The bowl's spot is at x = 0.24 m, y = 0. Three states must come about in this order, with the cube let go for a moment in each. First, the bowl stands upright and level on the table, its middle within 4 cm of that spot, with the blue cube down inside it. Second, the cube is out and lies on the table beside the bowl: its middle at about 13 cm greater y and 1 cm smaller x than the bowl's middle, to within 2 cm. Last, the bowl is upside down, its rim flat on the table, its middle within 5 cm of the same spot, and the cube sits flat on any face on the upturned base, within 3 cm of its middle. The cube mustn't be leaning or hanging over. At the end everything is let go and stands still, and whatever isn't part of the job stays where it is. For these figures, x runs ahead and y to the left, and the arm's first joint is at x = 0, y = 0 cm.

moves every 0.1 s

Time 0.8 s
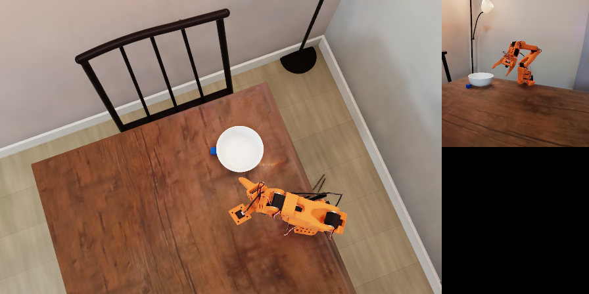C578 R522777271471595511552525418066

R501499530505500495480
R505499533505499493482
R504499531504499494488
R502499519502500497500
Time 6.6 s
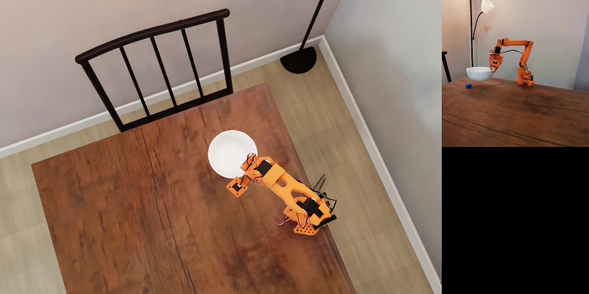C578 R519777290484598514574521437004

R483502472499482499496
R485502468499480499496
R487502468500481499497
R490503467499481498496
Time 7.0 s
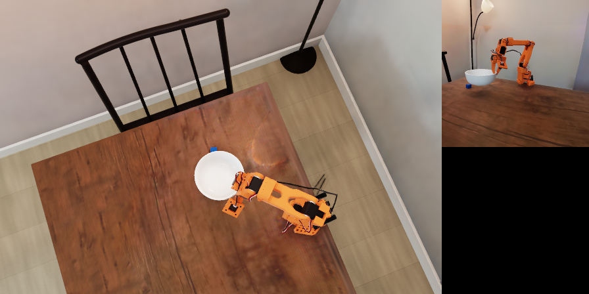C578 R512777278479597510589523460002

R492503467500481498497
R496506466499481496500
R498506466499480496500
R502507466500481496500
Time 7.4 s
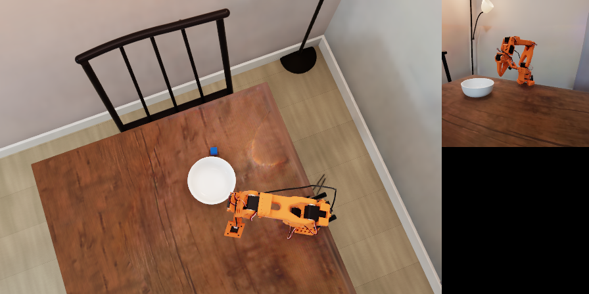C578 R508775264474596505596526487000

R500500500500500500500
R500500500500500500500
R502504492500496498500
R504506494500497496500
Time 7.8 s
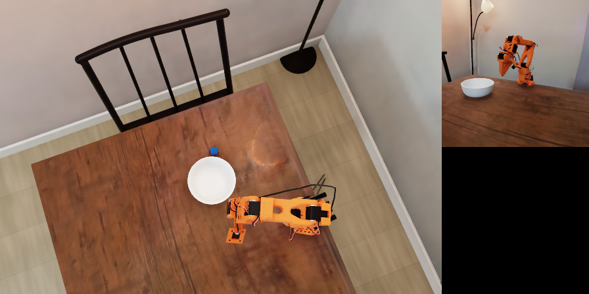C578 R507774262470595504595530492000

R504506500500500495500
R504507500500500495500
R504508499500500495500
R506506507499505494514
R507503515499509494508
R506502519499510494511
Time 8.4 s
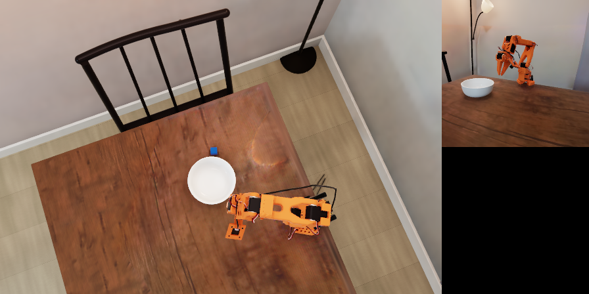C578 R508774265472596505595528486008

R505501519499510495506
R507510522499513494517
R510519526498516493514
R508516517498511494509
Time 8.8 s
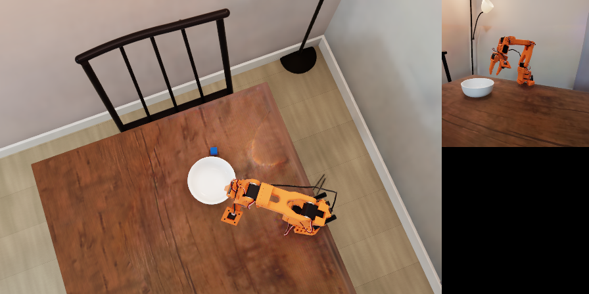C578 R510776275479597509591523467025

R505522509498505495506
R502531508499504497505
R502534505498503496500
R500530502499501496500
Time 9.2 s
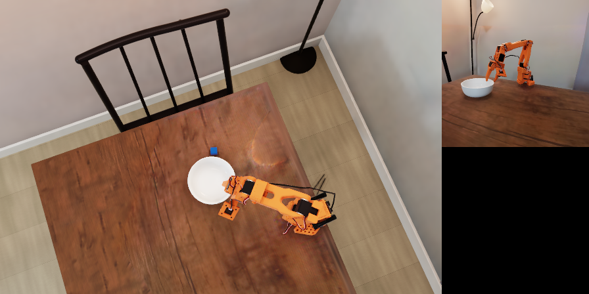C578 R509786278480597510590522462030

R499518501499500496482
R499507501499501497482
R499503501499501498476
R501503500499500498485
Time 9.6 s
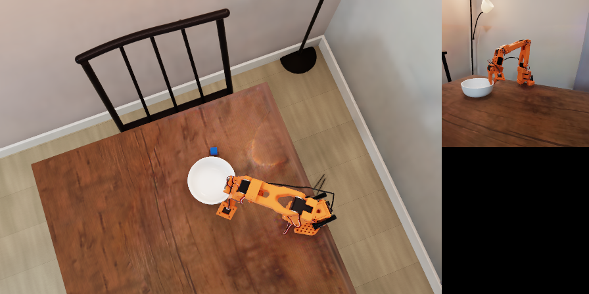C578 R508789279481598509590521462005

R503504499499500497495
R503503499
R503503500
R503504500
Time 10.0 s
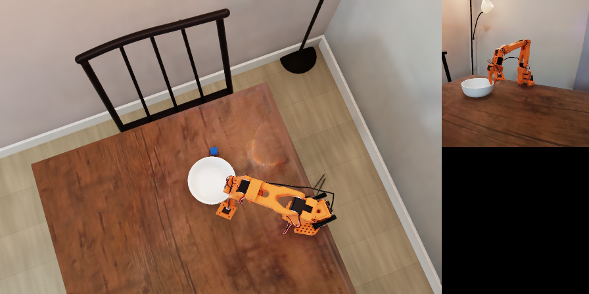C578 R508789279482598509590520462004

R502492500
R502479500
R499472500
R496468502502500505497
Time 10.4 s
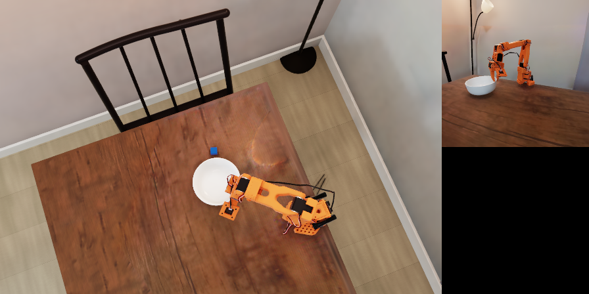C578 R512786277493600504592508461004

R493476503503500507497
R494488502502500506497
R496494501502500504497
R496493501502500504497
R496493502502500504497
R496494501502499504497
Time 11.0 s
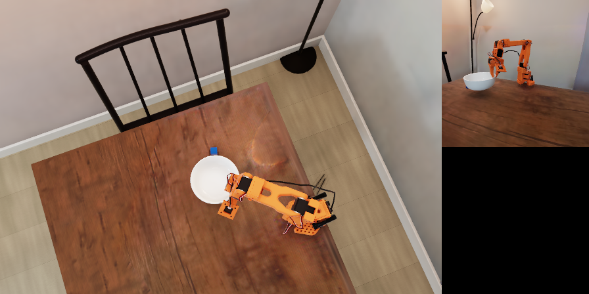C578 R510781278489599506591512461004

R496495501501500503497
R497496501
R499498501
hold
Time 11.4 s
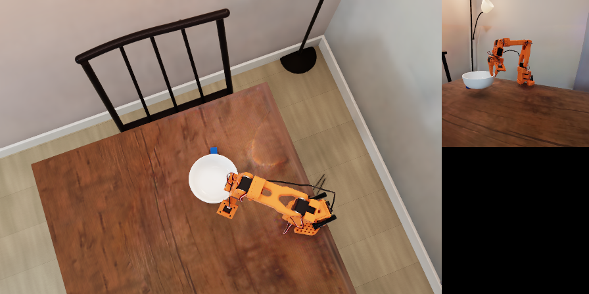C578 R509780278486599507591515461004

hold
R498500491500495500497
R496499483500491501497
R497499480500489501497
R497500480500489500497
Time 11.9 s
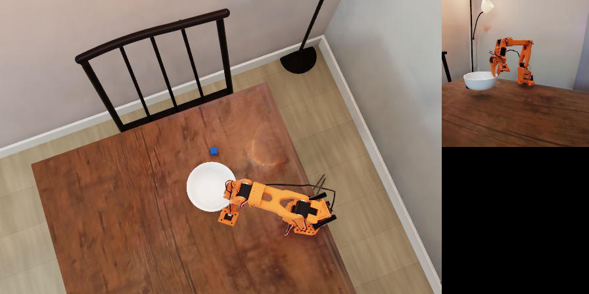C578 R508779273485599506594516471004

R497500474500486500497
R499500467500482501497
R502500465500481501497
R503500466500481501497
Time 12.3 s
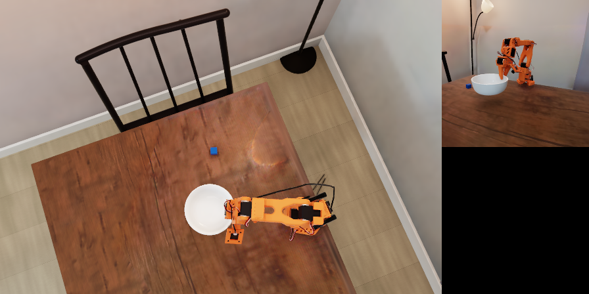C578 R508779260483598502598517496004

R506500467500481501497
R508500468500481501497
R510500469500482501497
R512500470500481501497
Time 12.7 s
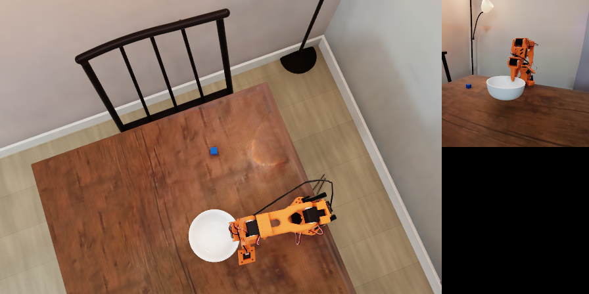C578 R511778246481598497595519523004

R511514477500485501497
R508527483500489501497
R507521492501494499497
R503516498
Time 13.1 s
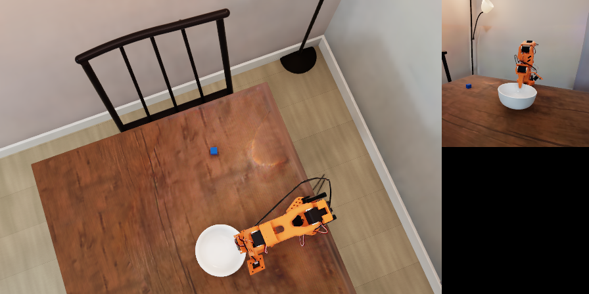C578 R514785240480598494591521536004

R501518500
R502513501
R503506501
R502503501500500499521
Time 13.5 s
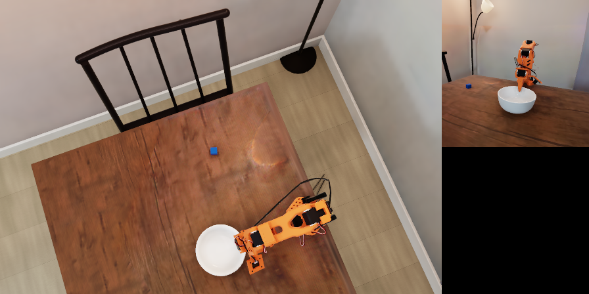C578 R514788240480598494591521536004

R504503501500500499521
R504502501500500499516
R504503502
R507484504
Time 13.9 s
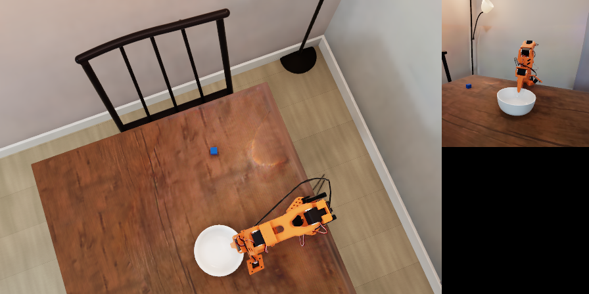C578 R514786240478597493590523536024

R510465506501500497500
R495474514501503500500
R483491523503506499500
R480498527504507497500
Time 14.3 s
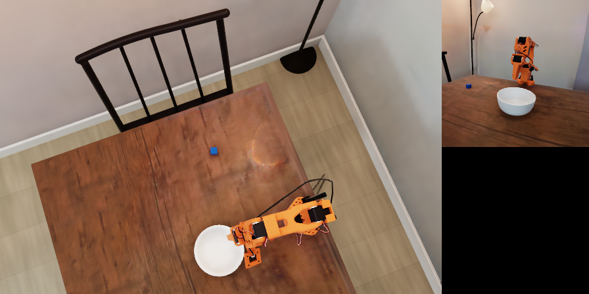C578 R510775246473596495591527531024

R490502516502504496500
R492505518502504496506
R488507527503505496506
R486507531503506496500
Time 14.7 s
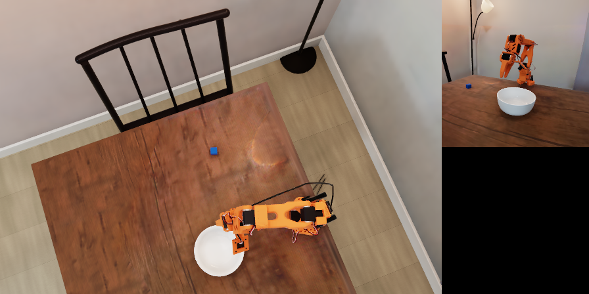C578 R505774254472596500593527526029

R493507519502503496500
R495507521502503496500
R493507530503504496500
R492507534502505496500
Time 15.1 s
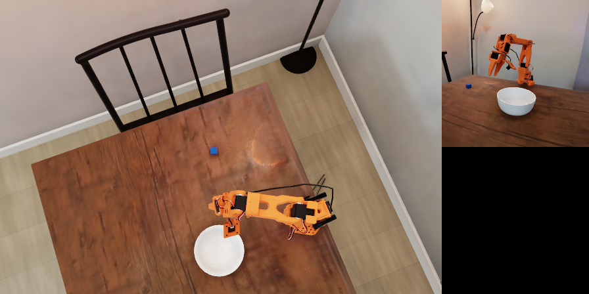C578 R499774267472596506594526521029

R497507520501503496500
R500508521501503496506
R500509530502504495505
R500508535501505495500
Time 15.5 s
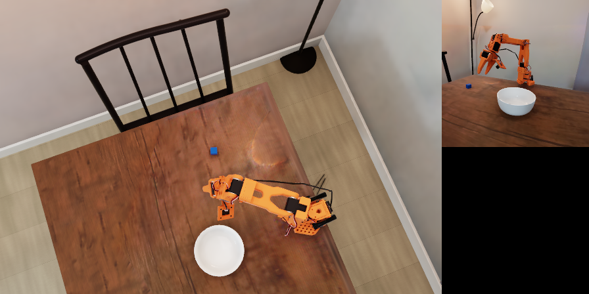C578 R497773279472595511595526516034

R502509521500503495500
R504514520500503496500
R505519525501503495500
R505519526500504495500
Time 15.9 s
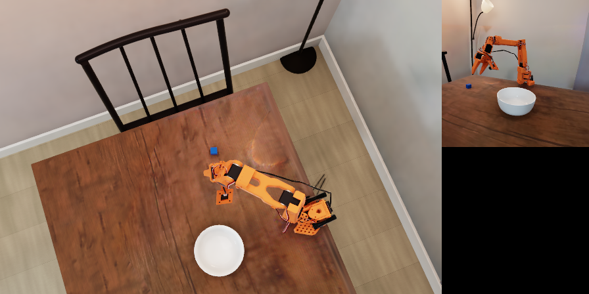C578 R498776289475596515596524512034

R504515516500502496500
R504516511499501497500
R505519510499501496500
R506520509498501495500
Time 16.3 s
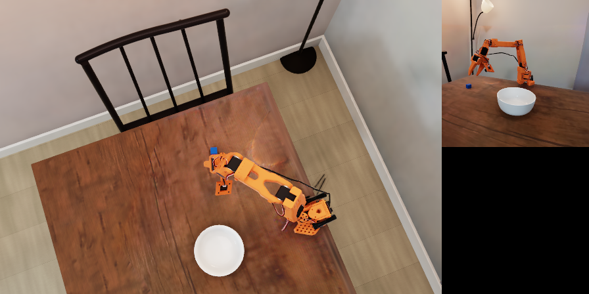C578 R498779295474595518596524511034

R506517506498501496500
R505516504498501496500
R505515503498501496500
R506515503498500496500
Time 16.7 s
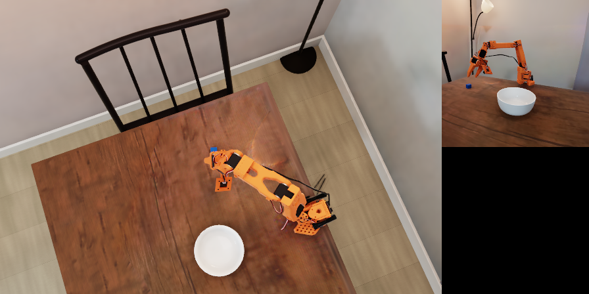C578 R498782297474595520596525510034

R506515503498500496500
R506515503497501495500
R505513501497500496500
R505511499498500496500
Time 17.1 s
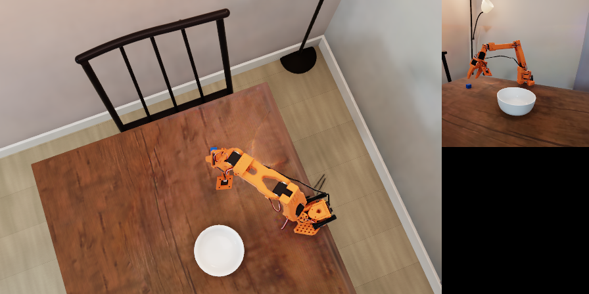C578 R499784299475595519597523509034

R504509498498500497500
R504508498498500497500
R504508499498500496500
R504509498497500496500
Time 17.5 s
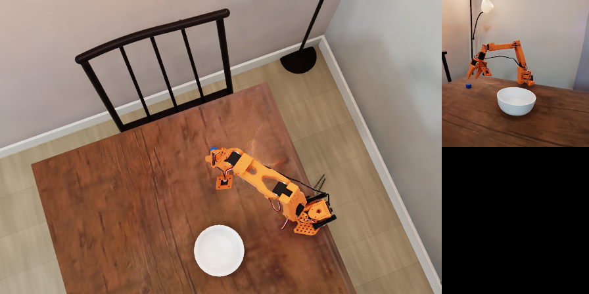C578 R499785299476595519597523509034

R503506499498500497500
R502504499
R502503500
hold
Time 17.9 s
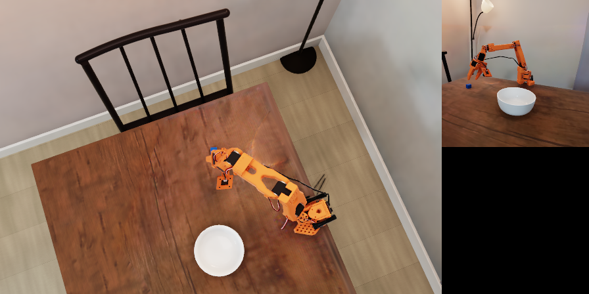C578 R499786299477596518597522509034

hold
hold
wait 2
R497506513501501500500
R494512526501502499500
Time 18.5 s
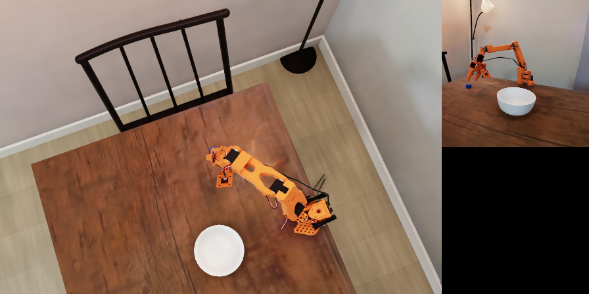C578 R499788302479596518598520508034

R494509523
R496515510
R498523504
R500515501
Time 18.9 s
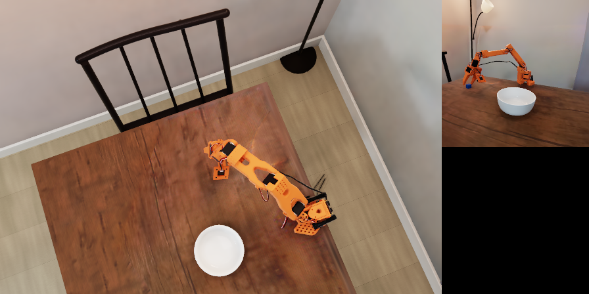C578 R498795307480596519598519507034

R498505499500500500487
R492499499501500502487
R494499499500500501480
R497499500500500501486
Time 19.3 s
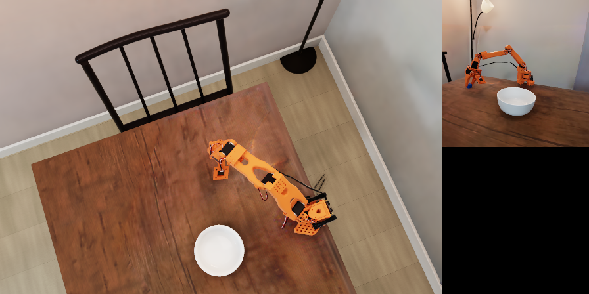C578 R497796307480596519598519507019

R498499500500500500490
R498499499500500500491
R499499500501500501491
R499480500
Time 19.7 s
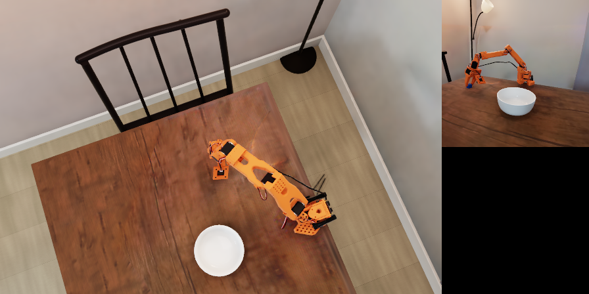C578 R498795307482597517598517507019

R498459500501500502490
R496468502503500504490
R497488502503500503490
hold
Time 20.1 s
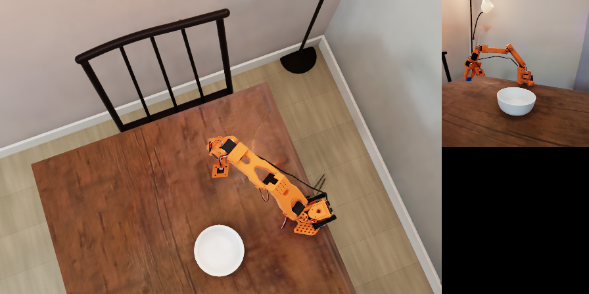C578 R497786307479596519598520507019

hold
hold
hold
R493483486500498503490
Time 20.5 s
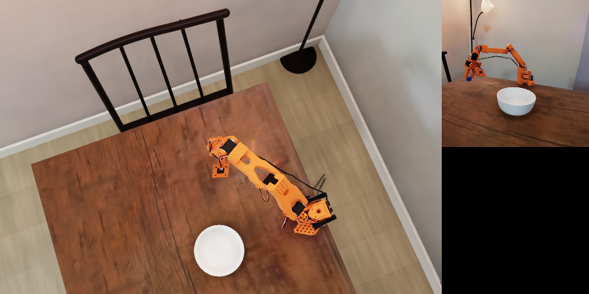C578 R497786307479596519598520507019

R487467473501497505490
R487475467498496503490
R490491467496496499490
R490497466495496497490
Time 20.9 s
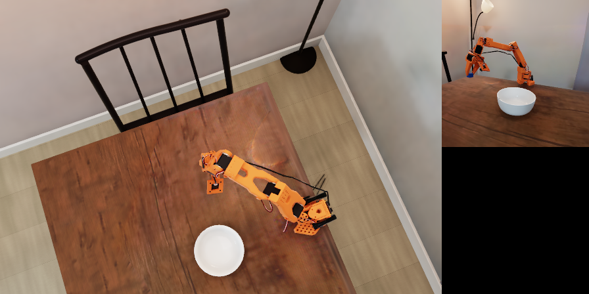C578 R492778293476596514597522513019

R493497478497498499490
R495498478498498500490
R496500469497497499490
R495499464497495500490
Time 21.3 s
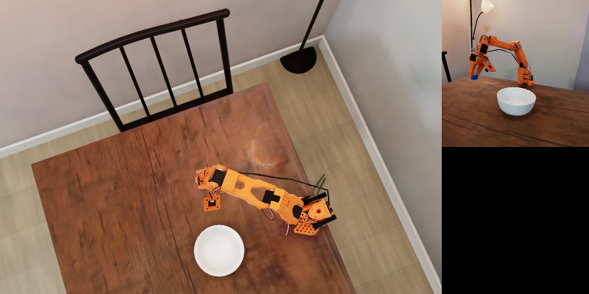C578 R489777281478597509596521516019

R497499478499497501490
R499499477499497501490
R501500469498497500490
R501499463497496500490
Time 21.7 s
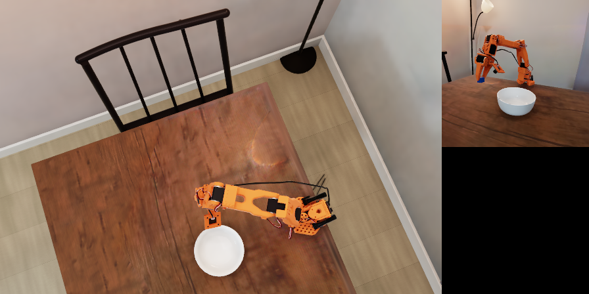C578 R489777269477597505596521520019

R500499477
R503499477498497500490
R507500470498497499490
R507500464498495500490
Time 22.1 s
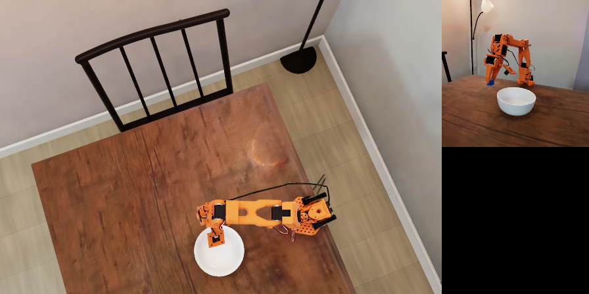C578 R491777257478598501595521524019

R504500478498497500490
R507501479499497500490
R512504472498497499490
R514506467498495499490
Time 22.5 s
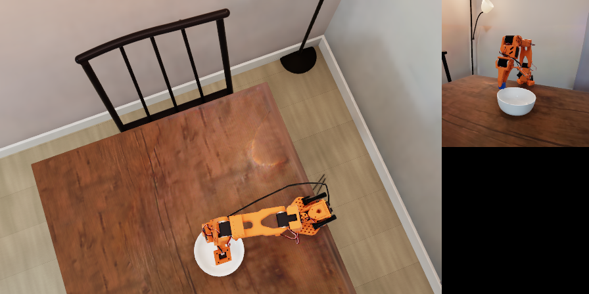C578 R495778246480598498594520529019

R508503480
R506514488499499500490
R506526489499499500490
R508530488
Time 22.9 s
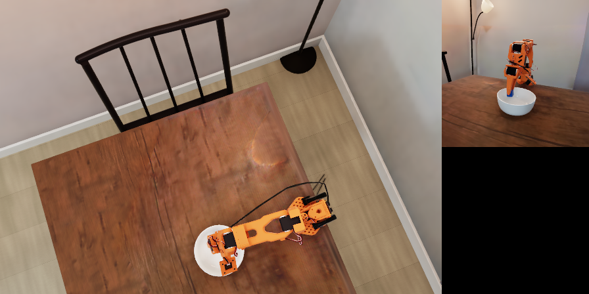C578 R497784240479598496593521531019

R506527493
R504527497501499498490
R502517499
R502506499
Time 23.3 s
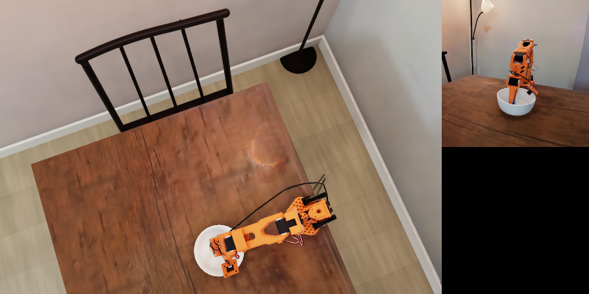C578 R499793238480598495593521532019

R502501500500500500516
R504502501500500500516
R503501501500500500512
R500498500
